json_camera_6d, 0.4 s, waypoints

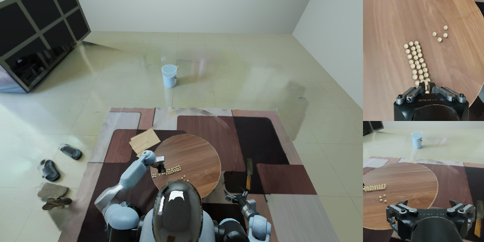R 332 448 1065, -18 -24 95, 98 -13 15, 104. L -134 426 1343, 34 58 75, 5 78 -62, 10. Camera 1356, 1 -62 -78
{"right": {"position": [0.332, 0.448, 1.065], "rotation": [-0.086, -0.962, -0.258, 0.980, -0.129, 0.154], "gripper": 0.104}, "left": {"position": [-0.134, 0.426, 1.343], "rotation": [0.941, -0.244, -0.235, 0.046, 0.780, -0.624], "gripper": 0.010}}

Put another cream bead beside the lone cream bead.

{"right": {"position": [0.332, 0.448, 1.065], "rotation": [-0.086, -0.962, -0.258, 0.980, -0.129, 0.154], "gripper": 0.104}, "left": {"position": [-0.062, 0.436, 1.332], "rotation": [0.941, -0.195, -0.278, -0.024, 0.779, -0.627], "gripper": 0.000}}
